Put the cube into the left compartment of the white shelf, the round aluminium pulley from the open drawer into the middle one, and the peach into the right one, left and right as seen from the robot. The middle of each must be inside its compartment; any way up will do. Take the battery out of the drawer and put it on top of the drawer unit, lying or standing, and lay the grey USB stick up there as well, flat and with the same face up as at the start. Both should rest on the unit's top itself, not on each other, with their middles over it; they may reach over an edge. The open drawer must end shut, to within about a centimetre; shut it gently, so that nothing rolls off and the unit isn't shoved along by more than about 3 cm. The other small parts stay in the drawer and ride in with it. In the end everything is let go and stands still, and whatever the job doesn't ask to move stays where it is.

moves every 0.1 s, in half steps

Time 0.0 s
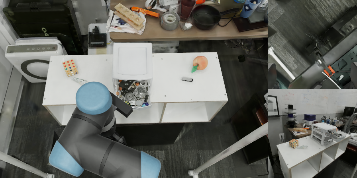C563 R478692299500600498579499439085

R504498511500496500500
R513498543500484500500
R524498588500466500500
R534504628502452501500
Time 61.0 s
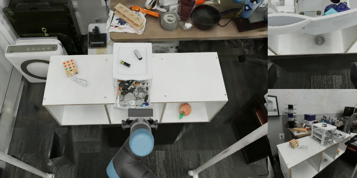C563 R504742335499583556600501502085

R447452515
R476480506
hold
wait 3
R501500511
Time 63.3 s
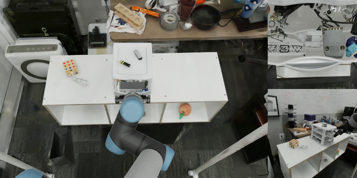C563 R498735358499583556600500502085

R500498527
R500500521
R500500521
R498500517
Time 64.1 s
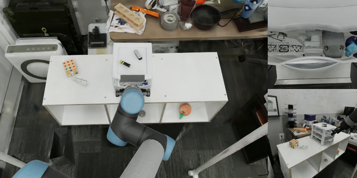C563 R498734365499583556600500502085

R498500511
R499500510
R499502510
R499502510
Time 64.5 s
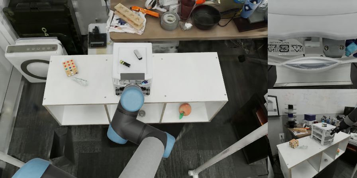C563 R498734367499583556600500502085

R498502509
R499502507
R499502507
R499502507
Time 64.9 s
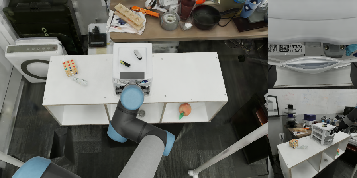C563 R498734368499583556600500502085

R499500507
R500502506
R500502506
R499502507
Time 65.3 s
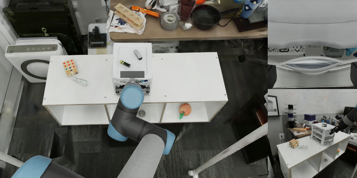C563 R498734369499583556600500502085

R499500507
R499502507
R500502506
R499502507
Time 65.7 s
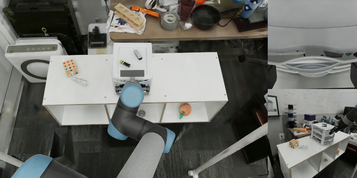C563 R498734370499583556600500502085

R499502504
R500502503
hold
hold
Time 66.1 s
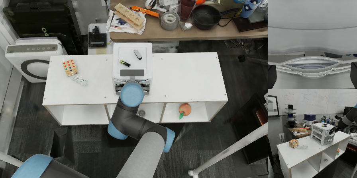C563 R498734370499583556600500502085

R498492487500500500489
R496480475500500500489
R482464460500500500489
R473456455
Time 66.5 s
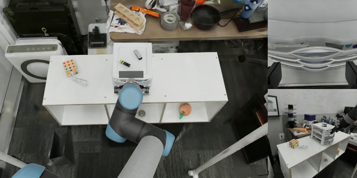C563 R496730366499583556600500502074

R456444450
R446438450
R433436452
R432436453
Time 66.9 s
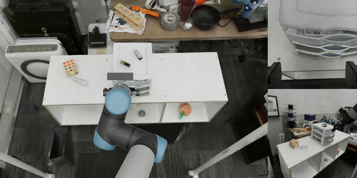C563 R486719358499583556600500502074

R428438458
R426438459
R451460473
R481482489
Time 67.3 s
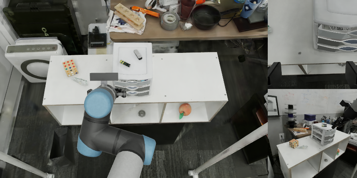C563 R475709352499583556600501502074

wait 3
R495500509501498498500
R480506538503494500500
R457516579506488500500
R430534617507484501500
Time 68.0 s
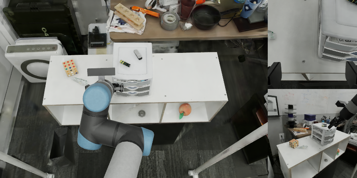C563 R470711361496582557600500506074

R401552640508480499500
R374576650510476501500
R351596646510474501500
R338616630510476504500
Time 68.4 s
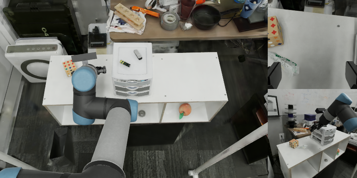C563 R447725387487578561598500521074

R335622606510478504500
R349620578509480502500
R377600552507484501500
R421568526504490501500
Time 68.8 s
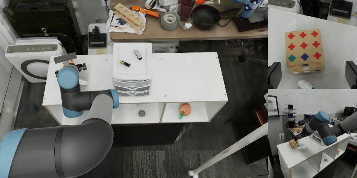C563 R422745400479575563595500532074

R464532511
R490508502
hold
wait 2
R496510507
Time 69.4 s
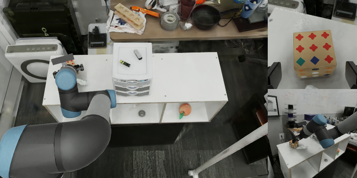C563 R419747401478574563594500533074

R495520514500496500500
R493526520
R493524517500494500500
R494520516
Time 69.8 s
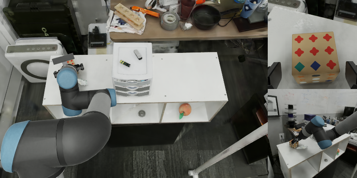C563 R418751404476574563593500536074

R495518514500496500500
R497514513
R497514513500496500500
R496514510
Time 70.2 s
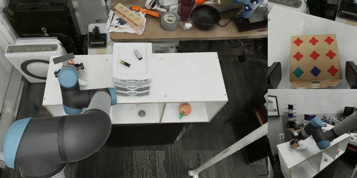C563 R417754407475574562593500537074

R496514510
R498514509
R498512509500498500500
R499512507
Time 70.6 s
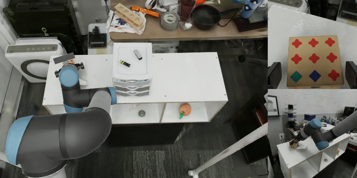C563 R417756408474574562592500538074

R498508506
R499508507500498500500
R499508507
R500510506
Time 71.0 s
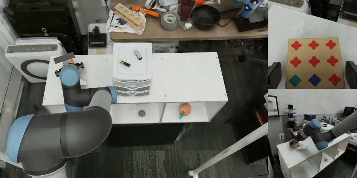C563 R416757409474574562592500539074

R499508504
R499506504
R499506504500498500500
R500508503
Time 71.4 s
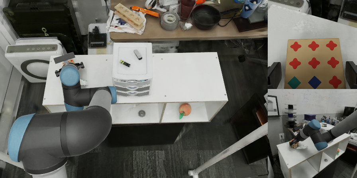C563 R416758410473574562592500540074

R500508503
R500506506
R500506506
R499506504
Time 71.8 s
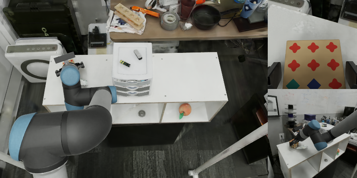C563 R416758411473574562592500540074

R500508503
R500508503498498499500
R499506504
R500504503
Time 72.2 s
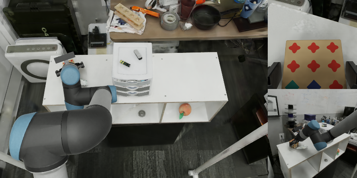C563 R416759411473574561591500541074

R500504503
R500504500
R500504500
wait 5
R500502500500500500460
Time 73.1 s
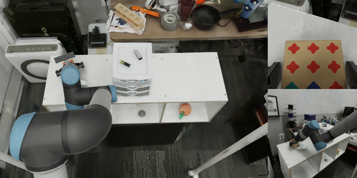C563 R416759411473575561591500541073

R500500500500500500460
R500500500500500500460
R500498500500500500460
R500498500500500500460
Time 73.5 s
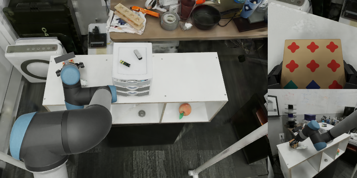C563 R416760411473575561591500541056

R500498500500500500460
R500482497502500501460
R501466493
R502444480
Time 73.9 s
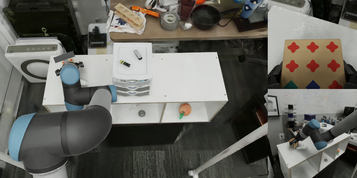C563 R416756410472574561591500541056

R502432470502504501490
R499420449504506501490
R500416433506508502490
R499416419506508502490
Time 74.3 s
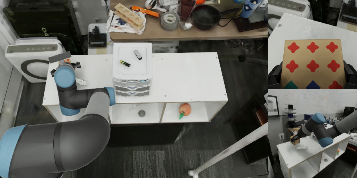C563 R416743401474573563593500538056

R500420415506508502490
R498424411506510502490
R498428408509510502490
R499452441506506502490
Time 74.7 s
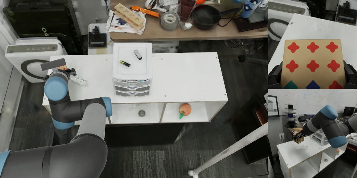C563 R416731385477570567595500533056

R500476473
R500494500
R500494500
R500494500
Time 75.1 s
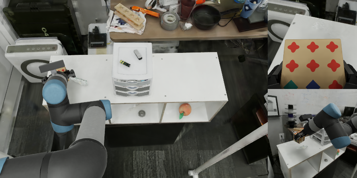C563 R416730384477570568595500532056

R500496500
hold
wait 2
R498510490
R491538465
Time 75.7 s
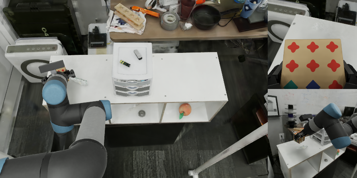C563 R416730383477569568595500532056

R483576429
R477608392498502499490
R478620364
R483616344496502499490
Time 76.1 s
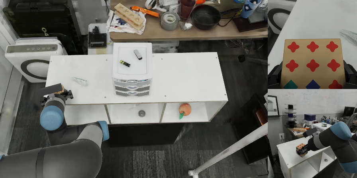C563 R412745366477570568595500531056

R491602338
R499580350
R502558377498502499490
R503534420
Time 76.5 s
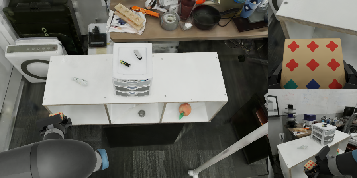C563 R411761338478570568595500531056

R503518463
R501508490
R500506497
R498506499
R500506500
R500504500
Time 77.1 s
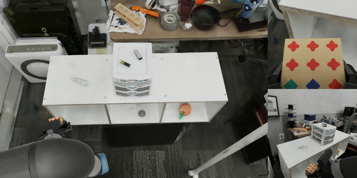C563 R412762335479571568595500530056

hold
hold
R501508508
R502530531
R504562562
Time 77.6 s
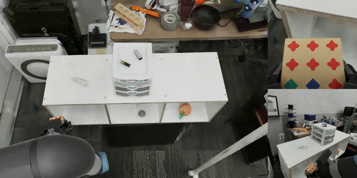C563 R412764336479571567595500530055

R507596589
R512628601
R521654604
R529674594498502499490
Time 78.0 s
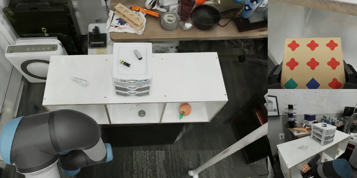C563 R414789356479571567595500530055

R535680578
R538676560
R537658540
R531626522
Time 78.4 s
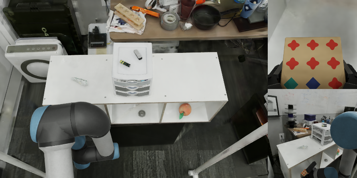C563 R421820366480572567596500529055

R520580510
R509536505
R503508503
hold
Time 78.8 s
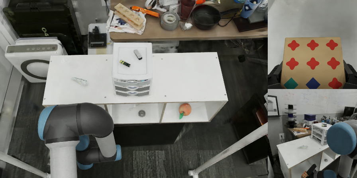C563 R423827367480572567596500529055

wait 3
R501506508
R501512517497500500490
R503516521
R504516520
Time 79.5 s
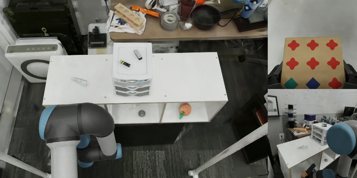C563 R423829369480572566596500529055

R503512518
R503512518497500500490
R502510513
R504510511
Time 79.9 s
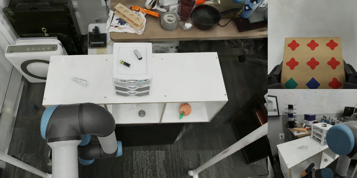C563 R424831372480573565596500529055

R502508510
R501510511
R501510511
R502508510498500499490
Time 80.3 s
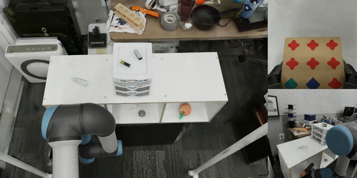C563 R424832374480573565596500529055

R502506507
R502506507
R501506508
R502506507
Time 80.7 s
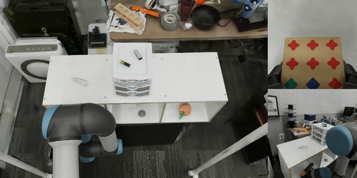C563 R424833375480573565596500529055

R502506504497500500490
R502504504
R500504506
R501502508
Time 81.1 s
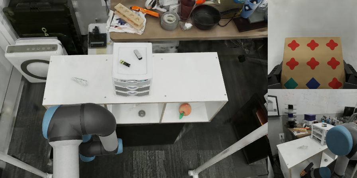C563 R424834376480574564596500529055

R502502507
R500504506
R500504506
R500504506
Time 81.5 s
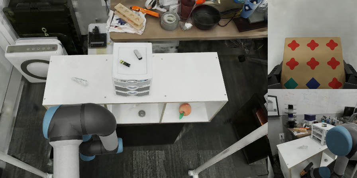C563 R424834377480574564596500529055

R502504504
R500504503
R500506503
R500504503
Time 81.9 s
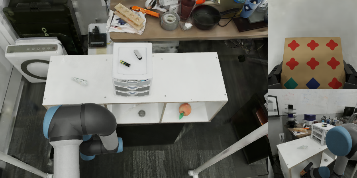C563 R424834378480574565596500529055

hold
hold
hold
R500502500498500499530
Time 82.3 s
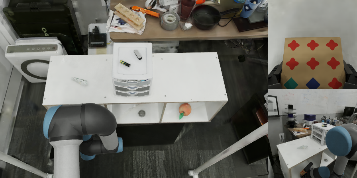C563 R424835378480574564596500529055

R500500500498500499530
R500500500498500499530
R499498502500500500523
R499498502500500500510
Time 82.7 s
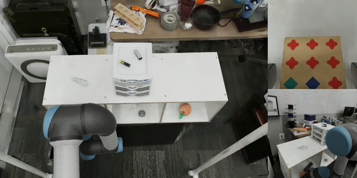C563 R425835378480574564596500529085

R499496502
R504486490
R506474478
R509460463
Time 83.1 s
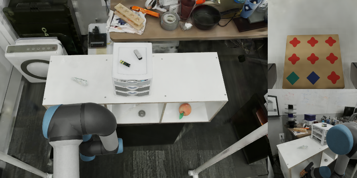C563 R425832375480575564596500529085

R508454454
R512444438
R514440430
R512438423
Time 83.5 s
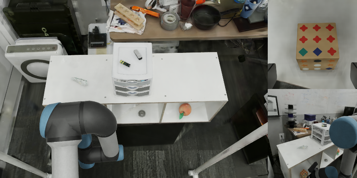C563 R427823364480575564596500529085

R510440421
R505462449
R503482479
hold
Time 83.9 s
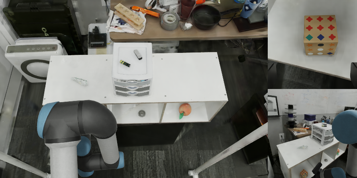C563 R428817356480574564596500529085

hold
hold
hold
hold
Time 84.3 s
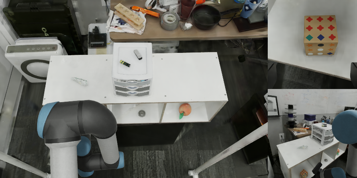C563 R428817356480574564596500529085

hold
hold
hold
hold
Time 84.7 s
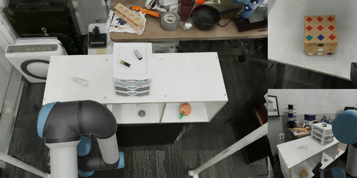C563 R428817356480574564596500529085

hold
hold
hold
hold
